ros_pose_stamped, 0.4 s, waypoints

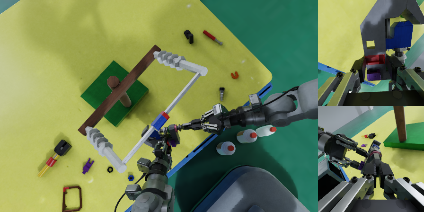R 465 -36 146, 53 79 -32, 68 -62 -39, 8. L 474 39 93, 35 -61 -71, 74 -28 61, 34. Camera 463 91 957, 14 -13 -98, -67 -74 0
right_pose: {position: {x: 0.4648, y: -0.0364, z: 0.1458}, orientation: {x: -0.781, y: -0.222, z: -0.446, w: 0.377}}
right_gripper: {position: 0.0079}
left_pose: {position: {x: 0.4737, y: 0.0387, z: 0.0934}, orientation: {x: 0.799, y: 0.464, z: 0.000, w: 0.382}}
left_gripper: {position: 0.0342}

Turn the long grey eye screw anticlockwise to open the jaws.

right_pose: {position: {x: 0.4681, y: -0.0349, z: 0.1440}, orientation: {x: -0.682, y: -0.441, z: -0.537, w: 0.227}}
right_gripper: {position: 0.0000}
left_pose: {position: {x: 0.4737, y: 0.0387, z: 0.0934}, orientation: {x: 0.799, y: 0.464, z: 0.001, w: 0.382}}
left_gripper: {position: 0.0003}
